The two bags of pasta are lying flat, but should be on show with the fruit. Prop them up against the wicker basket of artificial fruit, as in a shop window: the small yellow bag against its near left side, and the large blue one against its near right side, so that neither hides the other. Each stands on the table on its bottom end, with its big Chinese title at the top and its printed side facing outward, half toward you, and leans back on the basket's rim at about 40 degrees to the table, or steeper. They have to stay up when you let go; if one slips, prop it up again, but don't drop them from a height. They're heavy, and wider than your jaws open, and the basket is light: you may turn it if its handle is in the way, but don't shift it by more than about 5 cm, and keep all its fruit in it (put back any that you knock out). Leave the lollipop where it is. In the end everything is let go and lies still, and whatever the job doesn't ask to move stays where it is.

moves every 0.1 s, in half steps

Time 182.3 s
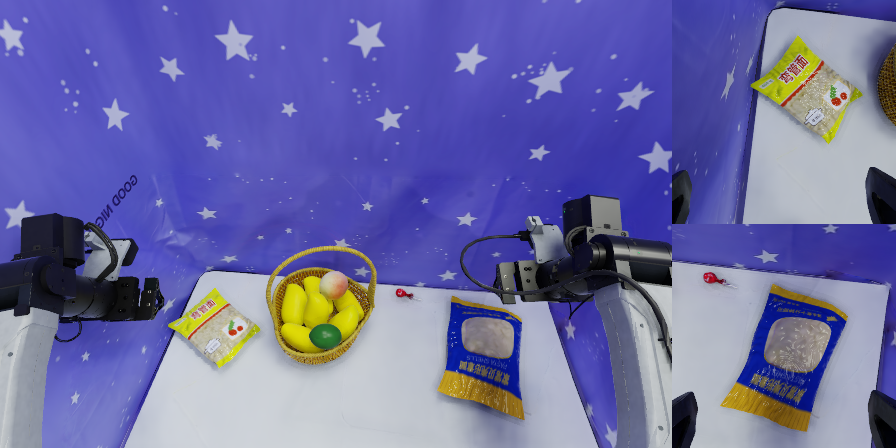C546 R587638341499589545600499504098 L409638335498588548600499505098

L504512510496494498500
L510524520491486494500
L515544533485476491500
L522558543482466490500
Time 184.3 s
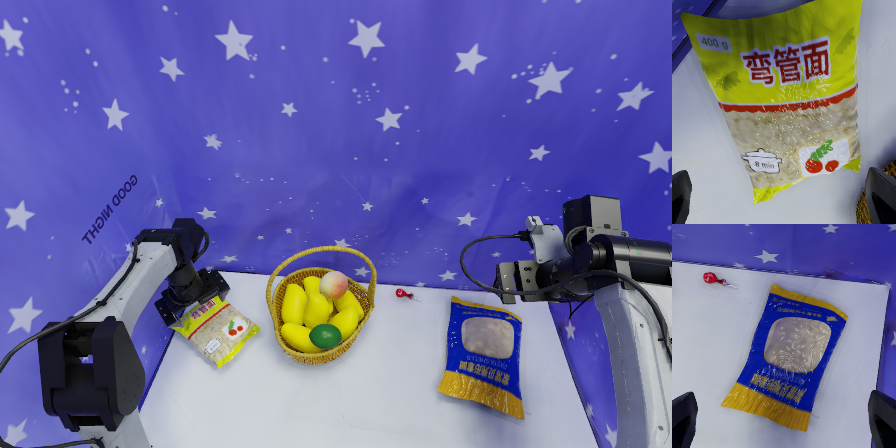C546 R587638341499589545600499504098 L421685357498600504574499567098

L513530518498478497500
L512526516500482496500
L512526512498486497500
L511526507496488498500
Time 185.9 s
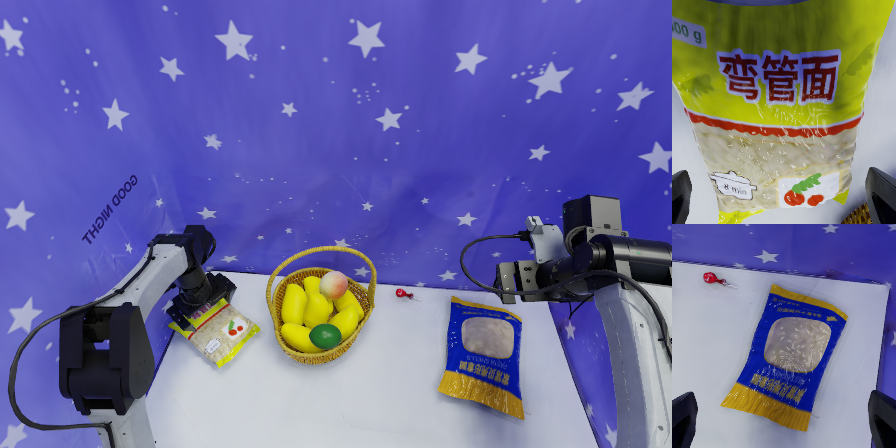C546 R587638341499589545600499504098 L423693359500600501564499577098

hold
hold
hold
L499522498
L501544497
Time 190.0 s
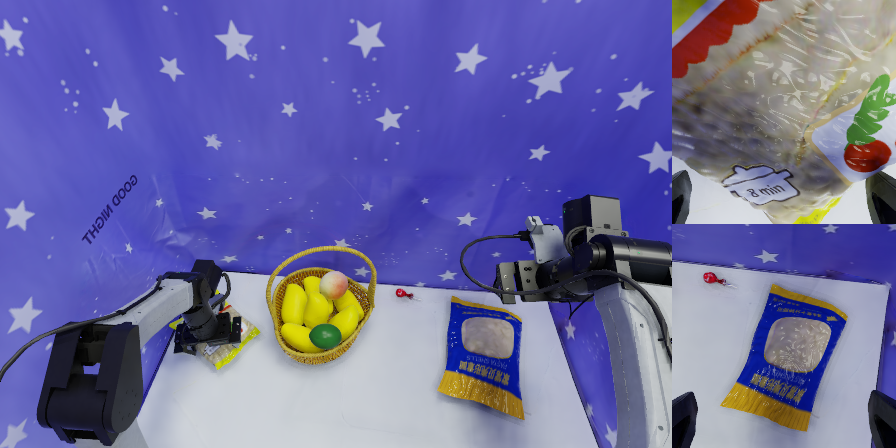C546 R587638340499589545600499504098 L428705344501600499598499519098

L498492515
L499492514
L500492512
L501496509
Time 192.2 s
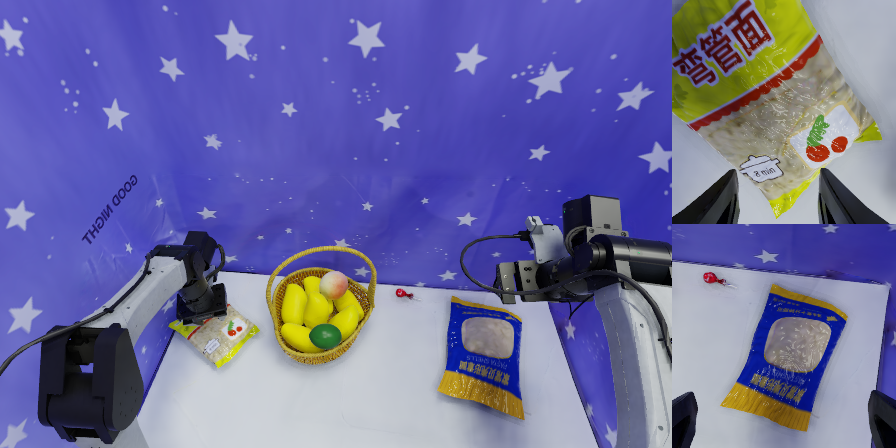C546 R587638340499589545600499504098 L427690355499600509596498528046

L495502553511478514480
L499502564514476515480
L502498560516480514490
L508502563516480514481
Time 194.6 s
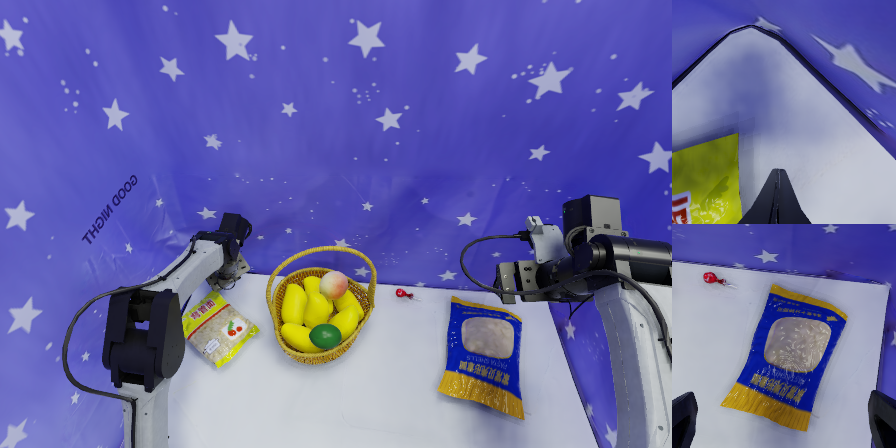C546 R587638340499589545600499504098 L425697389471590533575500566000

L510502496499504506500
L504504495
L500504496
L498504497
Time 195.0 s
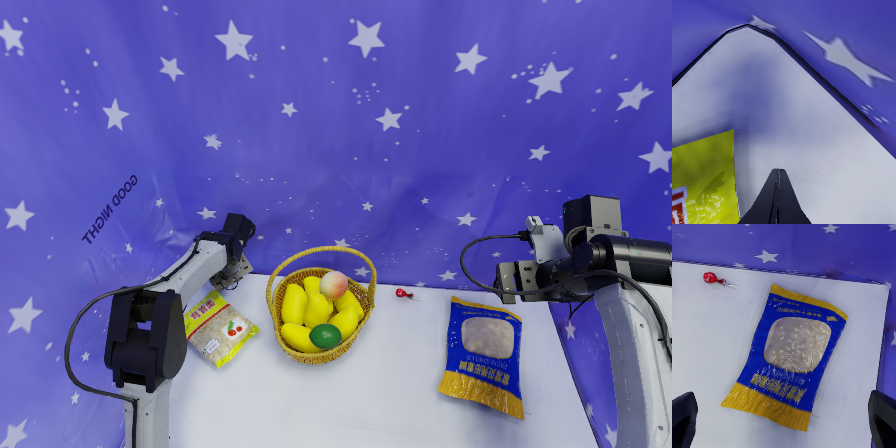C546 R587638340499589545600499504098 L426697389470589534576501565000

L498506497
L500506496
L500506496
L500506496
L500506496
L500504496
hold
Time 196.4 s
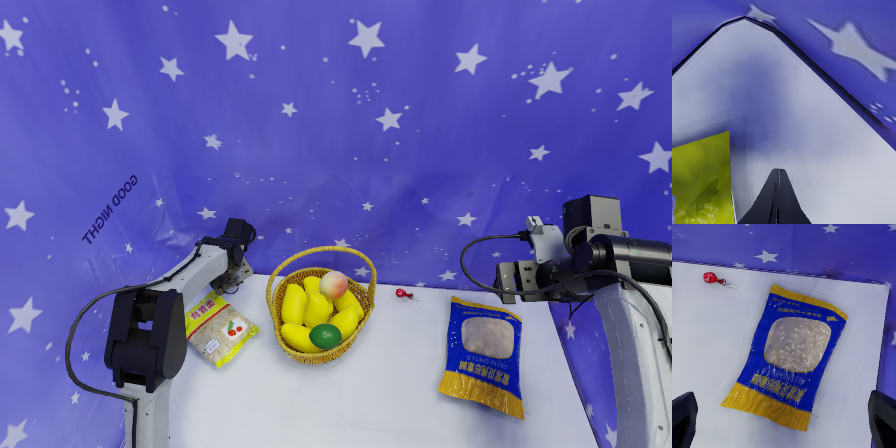C546 R587638340499589545600499504098 L426701388470589534576501565000

L497568488496500498500
L483554473
L469538461
L469516461489504502500
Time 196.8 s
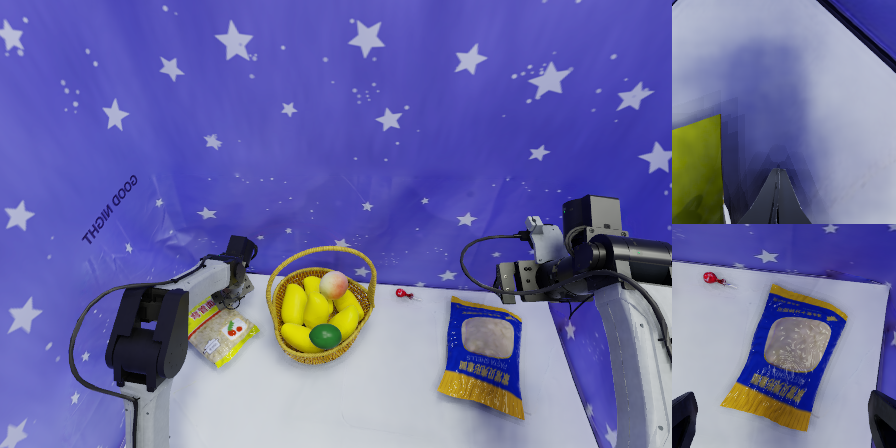C546 R587638340499589545600499504098 L425711384470589533577503564000

L465486470487506506500
L460486466481506507500
L456486463477508509500
L454486467476508510500
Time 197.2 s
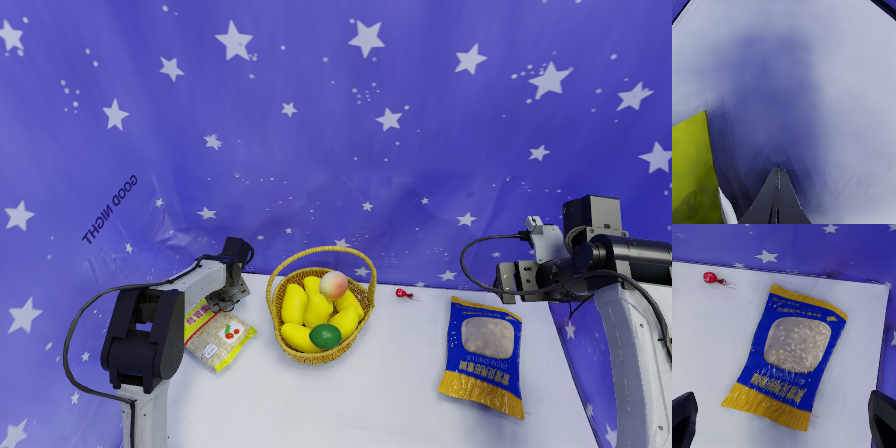C546 R587638340499589545600499504098 L423711380469591526580511559000

L454486467476508510500
L456486471477508509500
L458486474477508509500
L460486473476508507500
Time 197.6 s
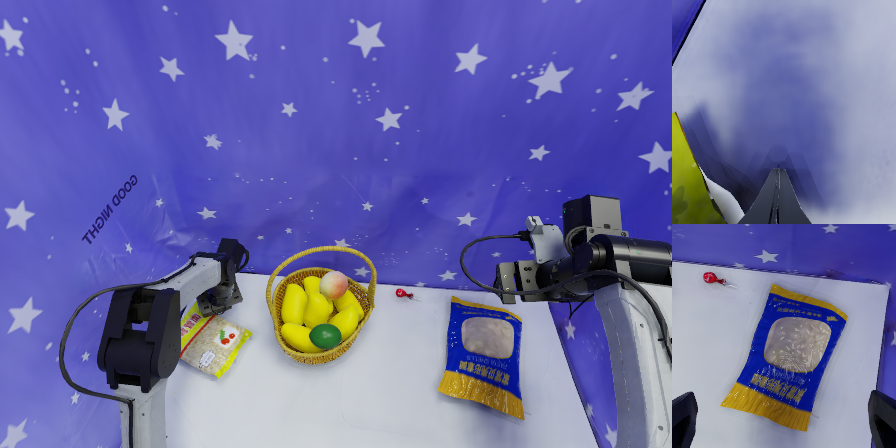C546 R587638340499589545600499504098 L419711374467593516582521553000

L461488475478508506500
L462490476479508504500
L464494473476508503500
L465494470475508501500
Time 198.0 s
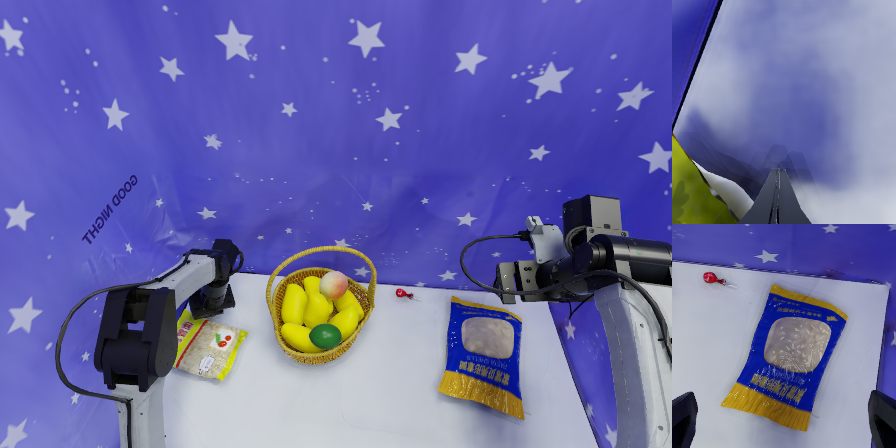C546 R587638340499589545600499504098 L415710368465594505585529544000

L468496468476508499500
L469498465476508496500
L473498463475508494500
L477500458475508490500
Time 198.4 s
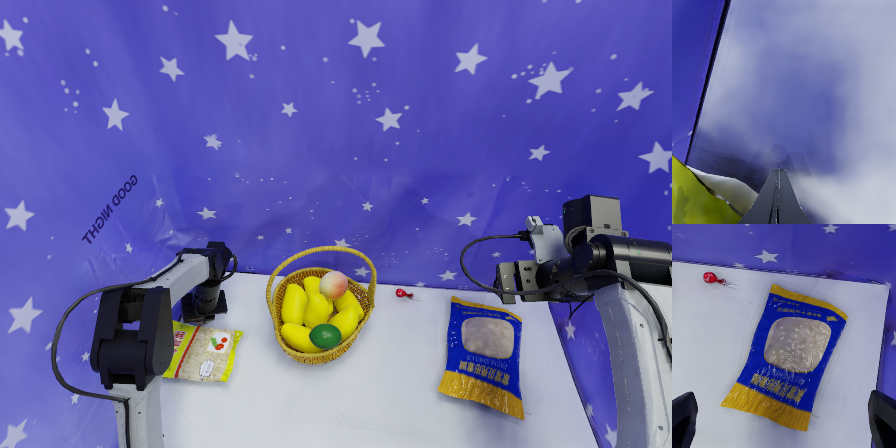C546 R587638340499589545600499504098 L411709363465594496587534537000

L482500455474508488500
L486500450474508485500
L489500444475508482500
L491502435476508480500
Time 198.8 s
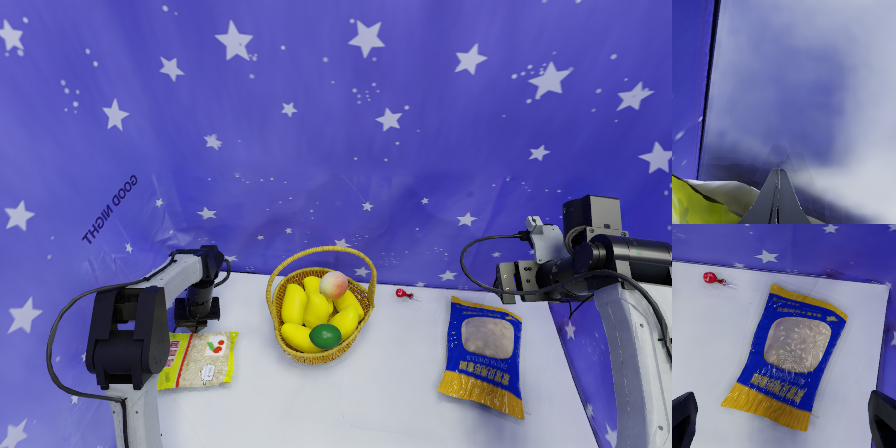C546 R587638340499589545600499504098 L408710356469594485590534526000

L495498426475508478500
L498492419476508477500
L502486419482506474500
L506486421484504474500
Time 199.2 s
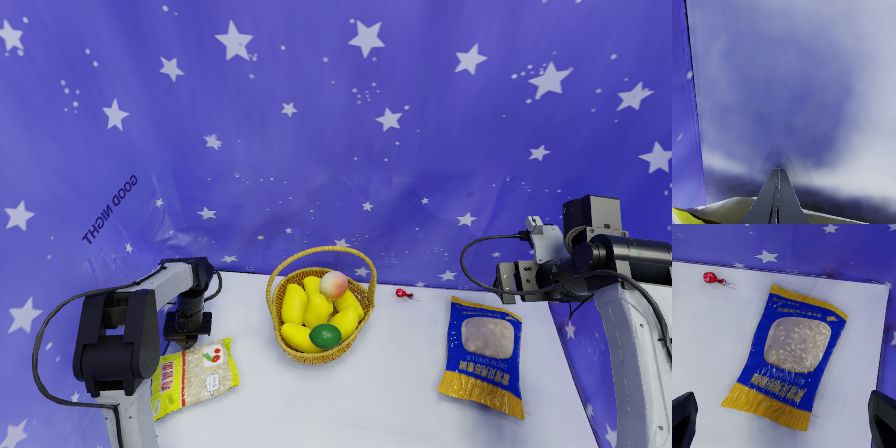C546 R587638340499589545600499504098 L407711345475593475594530518000

L508486429487504475500
L510486440491502477500
L510486459496500482500
L511486468498498485500
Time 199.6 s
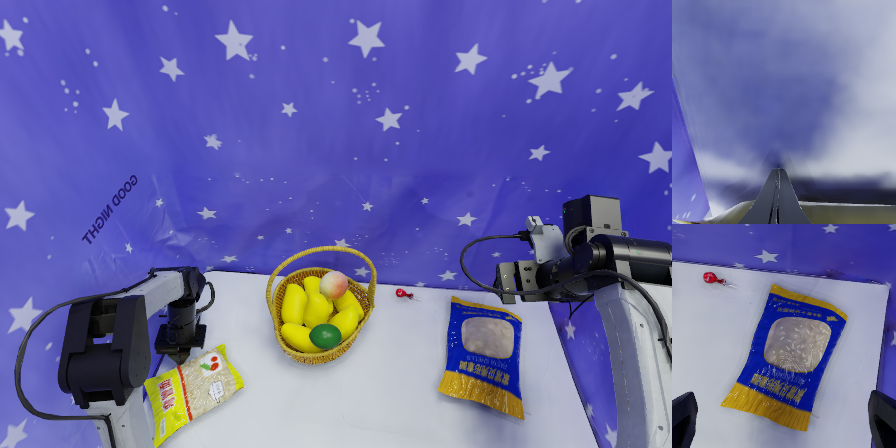C546 R587638340499589545600499504098 L407711336480593470596525513000

L512486469501496486500
L510486470501496486500
L510486475501494486500
L509486480502494487500
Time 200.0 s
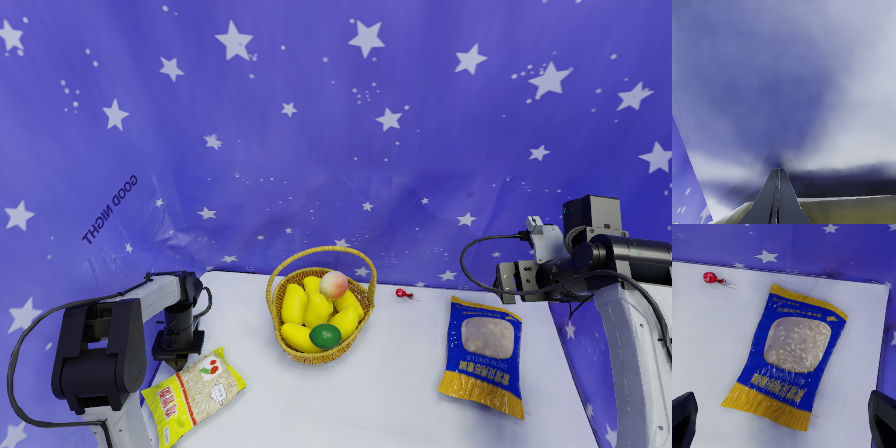C546 R587638340499589545600499504098 L407711332483593468597522512000

L510486478503494489500
L510486478503496489500
L508486483504496488500
L508486490505494490500
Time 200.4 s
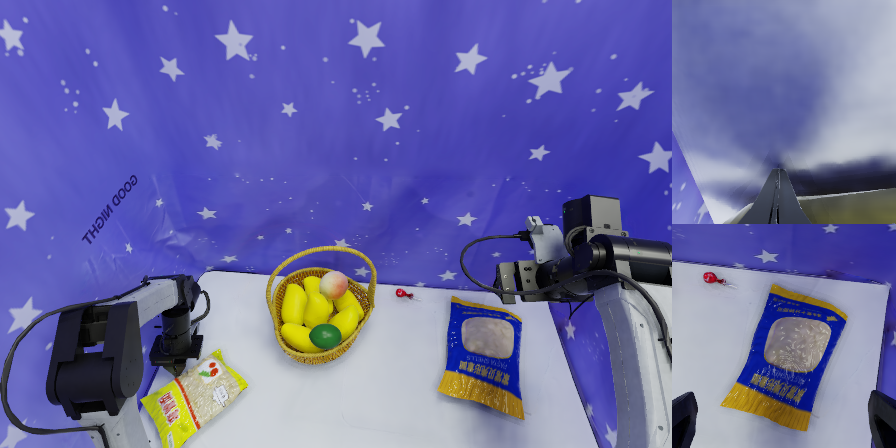C546 R587638340499589545600499504098 L407711330485593467597520512000

L509486495504494491500
L508486498505494492500
L508486498505494492500
L508486498505494492500
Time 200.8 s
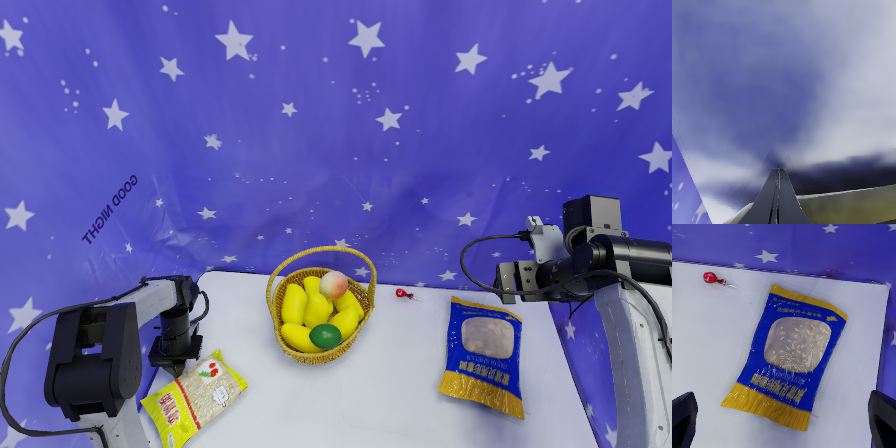C546 R587638340499589545600499504098 L408711329486594468597519513000

L506488499503496493500
L506490499
L503494498
L502496499
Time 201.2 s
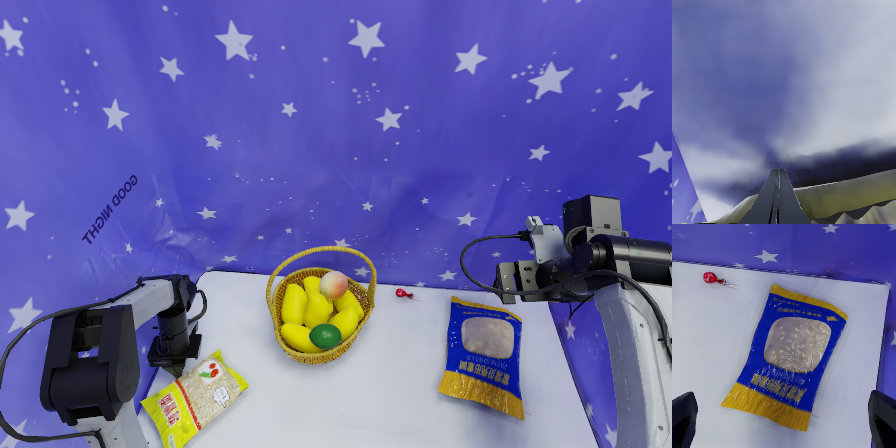C546 R587638340499589545600499504098 L408710329489594469598516514000

hold
hold
hold
L493498500503504505500
L487498498505508511500
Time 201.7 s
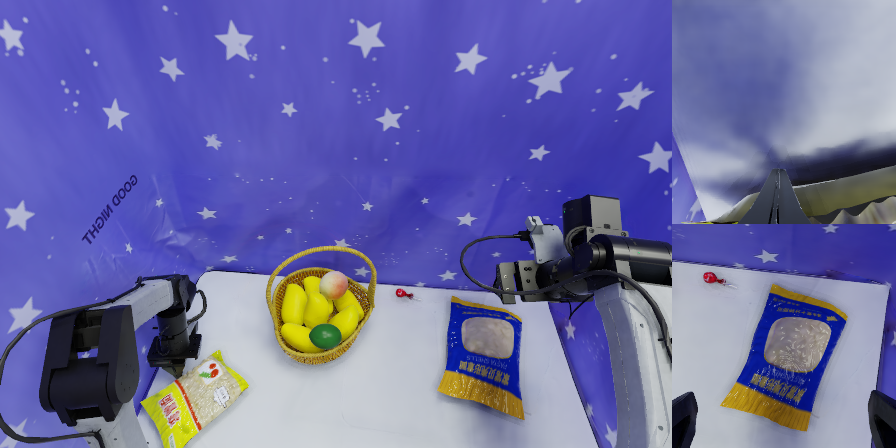C546 R587638340499589545600499504098 L409709329489594469598516514000

L481500495505512516500
L477502497505516520500
L471504494505518523500
L467504492505522527500
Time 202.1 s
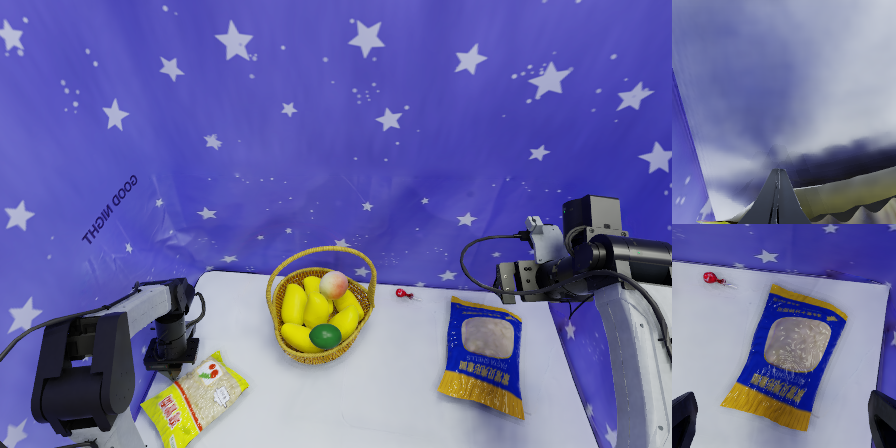C546 R587638340499589545600499504098 L406709327483595473597520511000

L466504490503524528500
L466502490503526531500
L464502487503526531500
L465500484500528531500
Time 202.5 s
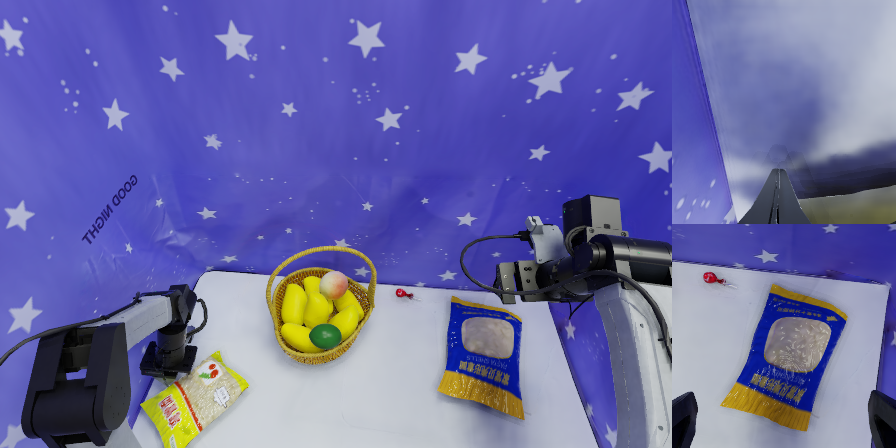C546 R587638340499589545600499504098 L402709325470593479595531501000

L461500475497528530500
L460500468494528529500
L471500452488526519500
L482500440481522511500
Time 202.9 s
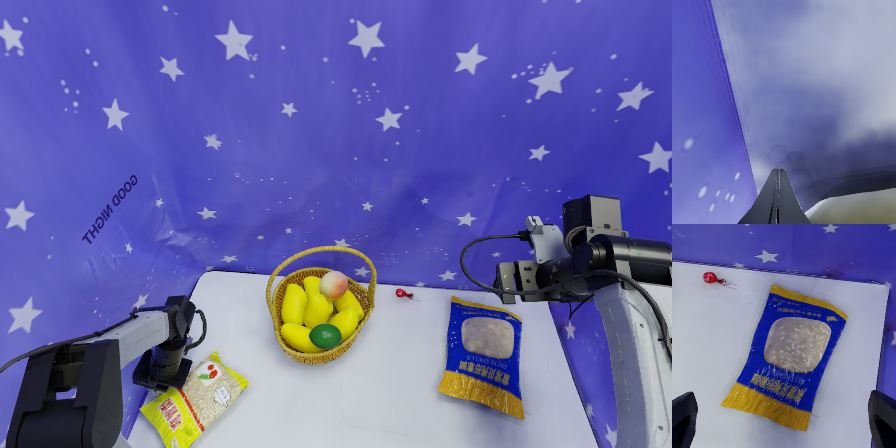C546 R587638340499589545600499504098 L399709319460590482592539490000

L497502445483516499500
L509504450484510489500
L517504455487506482500
L522508459490500476500
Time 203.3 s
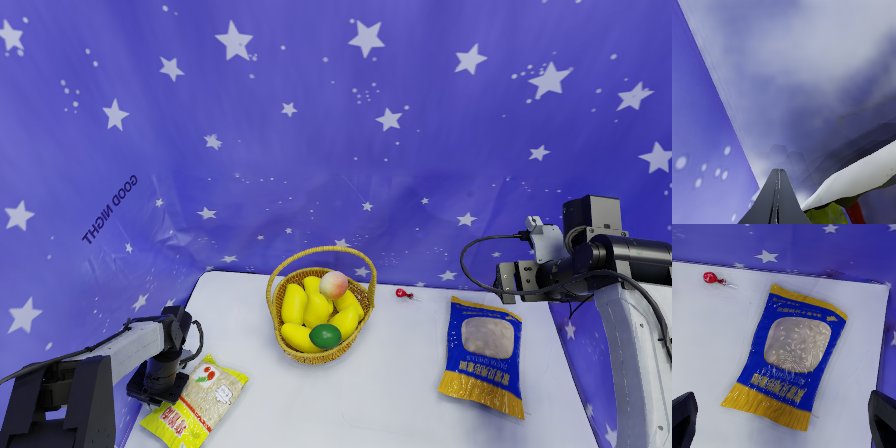C546 R587638340499589545600499504098 L400708312464590478593533482000

L526508463493496474500
L530510465497494472500
L535510465498492471500
L537512465497492469500
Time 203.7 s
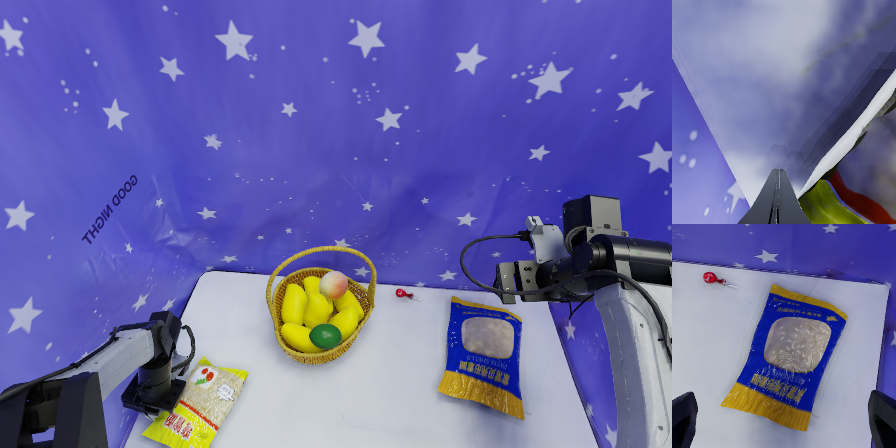C546 R587638340499589545600499504098 L403708307476594476597521486000

L543512467497490469500
L546512467497488469500
L552512466497488469500
L556512468496486467500
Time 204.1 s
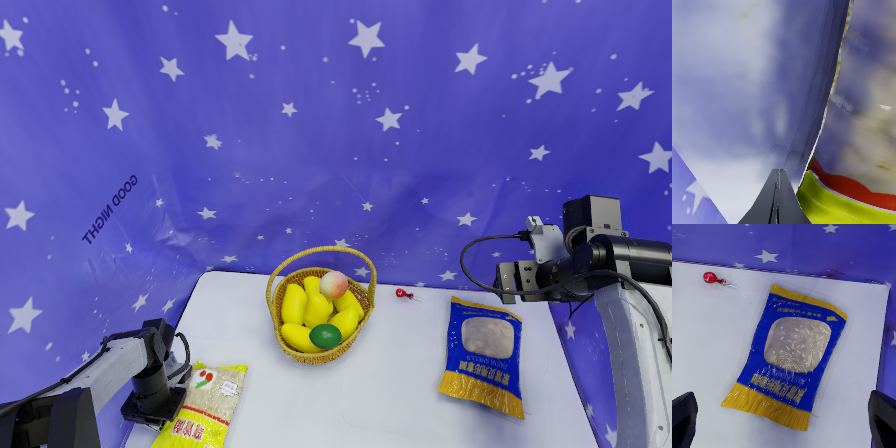C546 R587638340499589545600499504098 L408708302489596475599509490000

L559510471496486467500
L559510473497484469500
L563508476497482469500
L564508477497480469500
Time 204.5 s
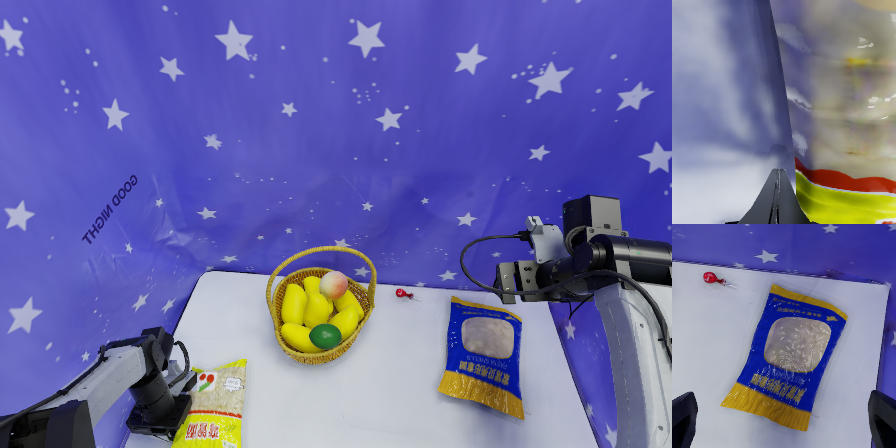C546 R587638340499589545600499504098 L417708297506596474600493497000

L566506481498480471500
L568506484498478471500
L573504488498478471500
L578504490500480469500
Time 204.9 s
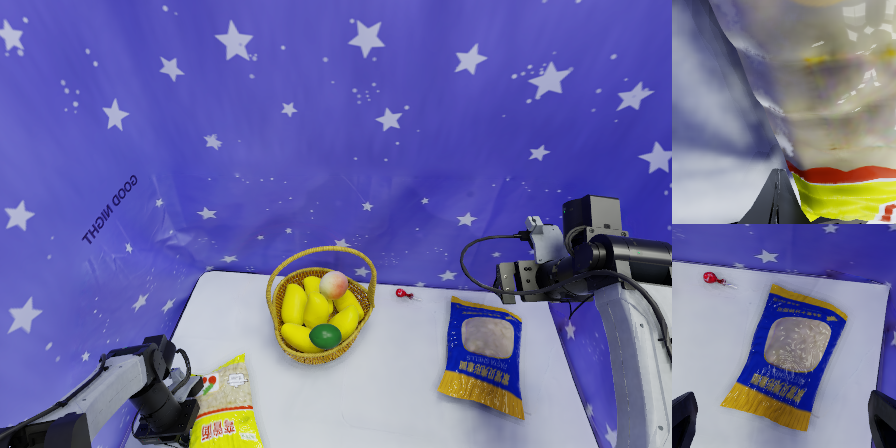C546 R587638340499589545600499504098 L425709294521595475598480506000

L587504493503482470500
L592504500504484472500
L590502508504486476500
L581502514504488479500
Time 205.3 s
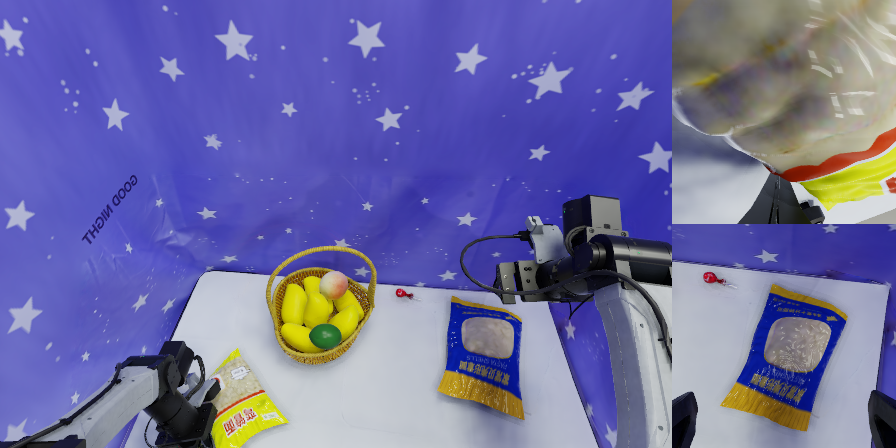C546 R587638340499589545600499504098 L438709293532592479595469508000

L569502514501488483500
L547502508500490488500
L539502509498490492500
L532502511499492494500
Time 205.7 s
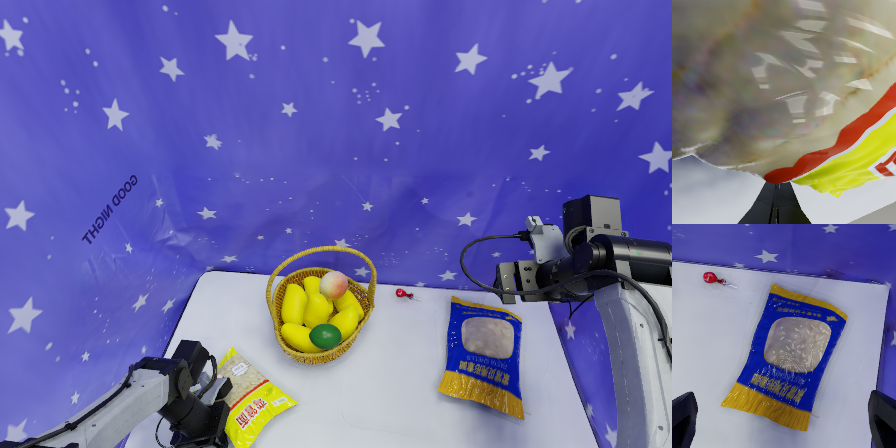C546 R587638340499589545600499504098 L444708294537591481593464511000

L533504512500494496500
L529504513500496496500
L527504514500496496500
L526504515
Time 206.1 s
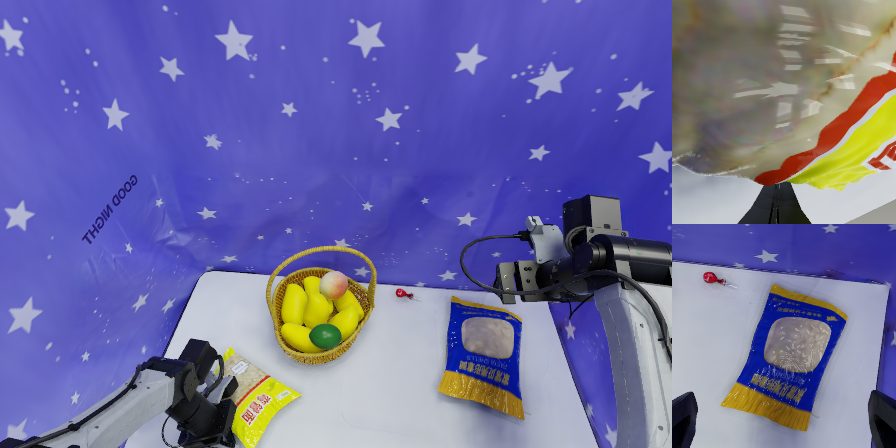C546 R587638340499589545600499504098 L448708295540590482592462512000

L526504515
L523506514
L518504515
L513504513
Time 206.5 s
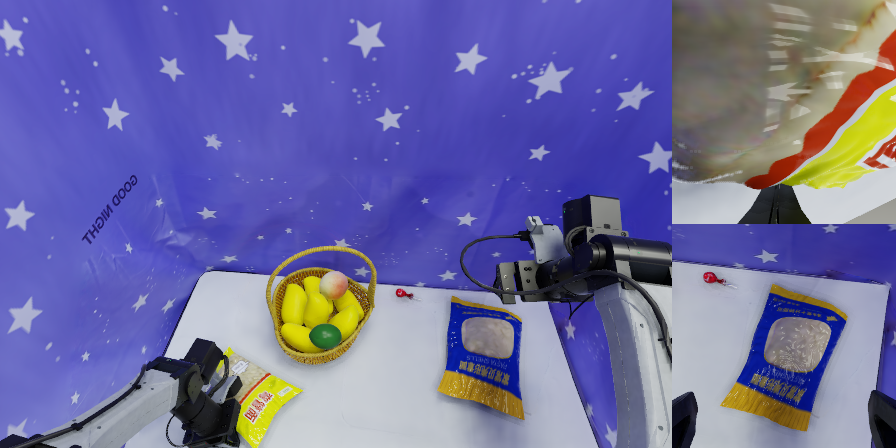C546 R587638340499589545600499504098 L450708295540590481592462513000

L511504514
L511504514
L511504514
L508502514
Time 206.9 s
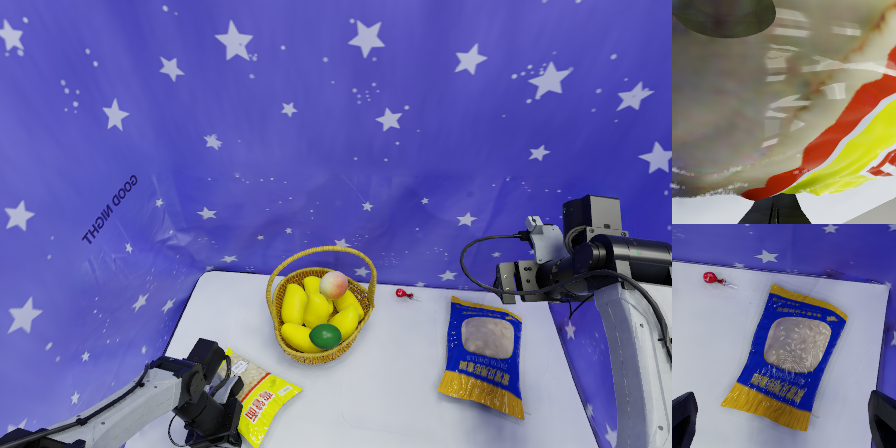C546 R587638340499589545600499504098 L451709295540589480591462513000

L504500514
L503498512
L502498511
L499498510
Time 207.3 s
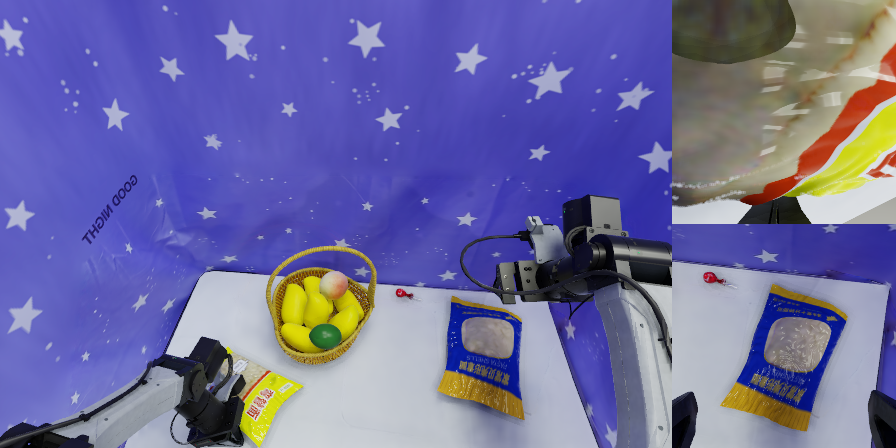C546 R587638340499589545600499504098 L451709296541589481591461513000

L497498507
L498500504
hold
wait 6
R474510500503504505500 L494472494
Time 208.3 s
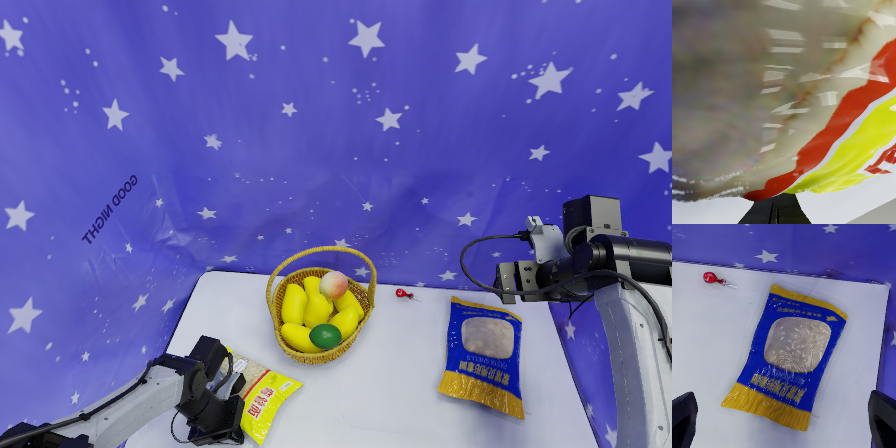C546 R587638340499589545600499504098 L452709296541589481591461513000

R449520501504506510500 L490444487
R429530494505510516500 L490422499506502499500
R424530488507516519500 L489422509508506498500
R424532483505520520500 L485426514506508499500
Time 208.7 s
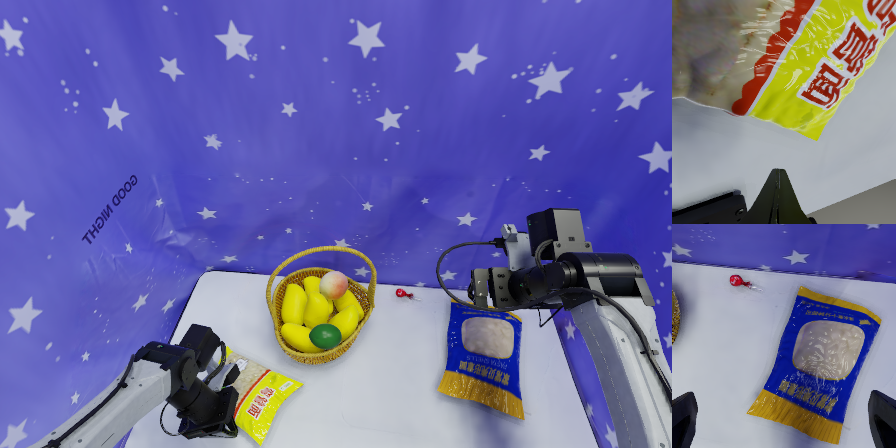C546 R577642341494588547600504505098 L450698297540590482591462512000

R451520485503518517500 L490452506503508498500
R454524486503518517493 L478474525507516500500
R445528487504518518493 L466488540506524501500
R429536480504518521500 L456492555507530503500
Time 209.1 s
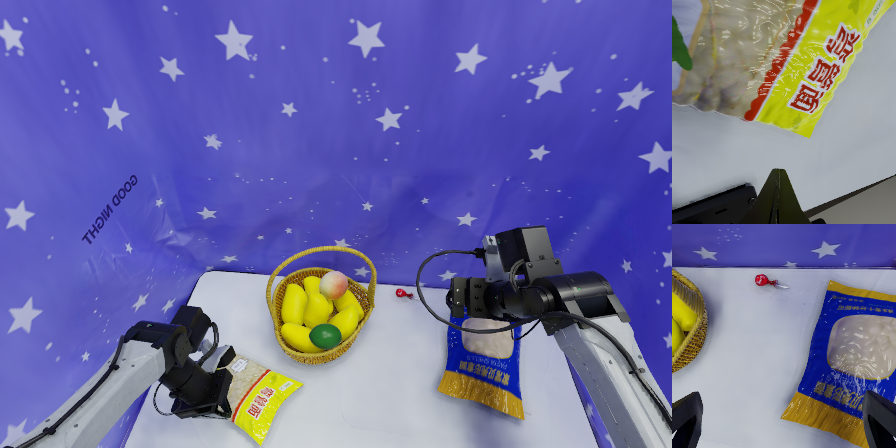C546 R564648339487586550599514500092 L447691305538591485592462505000

R450528484503518520500 L466498537504528502500
R452528483503520520500 L469498530506528501500
R445530482504518521500 L469498530504528500500
R433536478503516524500 L465498538504528500500
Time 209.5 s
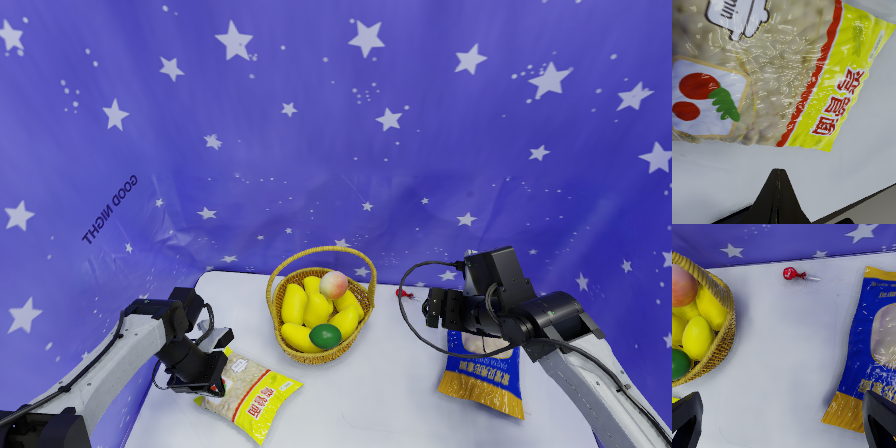C546 R553653336480583552597525497092 L441690314535592485593463492000

R454530482501518521500 L472500524503524501500
R453528484499518522493 L475502520503524501500
R444530485503518524493 L476504522502524499500
R434534480502516527500 L471506529500522500500
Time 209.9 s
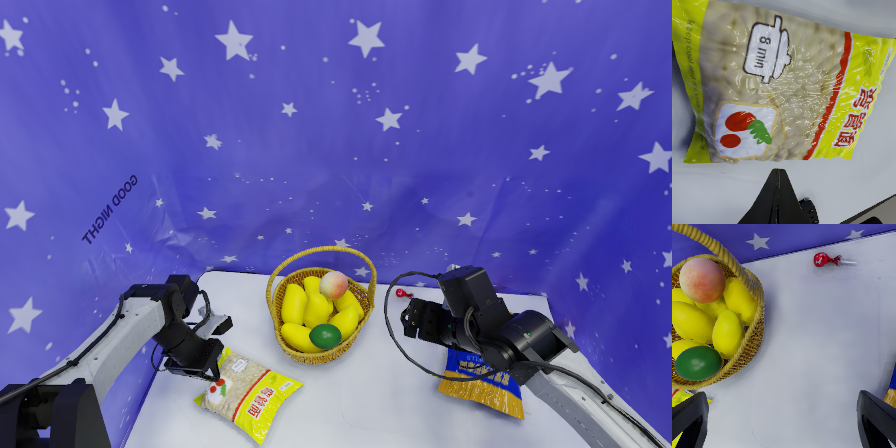C546 R543657334474580554594535494085 L438690321533594486592465482000

R454530482498516520500 L477506516497518499500
R456526485499516522500 L480506513499518498500
R445526487501516525500 L481506514499518498500
R434534480500514526500 L478508518499518498500
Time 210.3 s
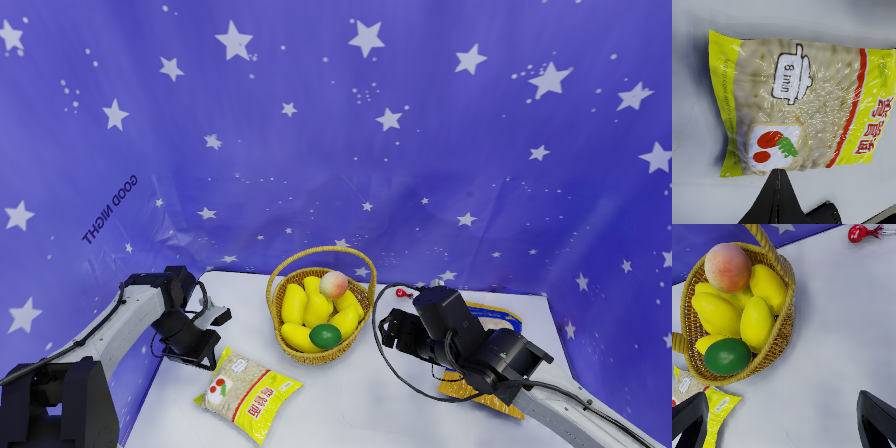C546 R532662332465575556588547492085 L434691327531594487590467473000

R454528482498514520500 L483508510497516499500
R455530483498516520493 L484512505496514498500
R446532484499516522493 L485514507498514497500
R436540480497516523500 L484518508498512497500
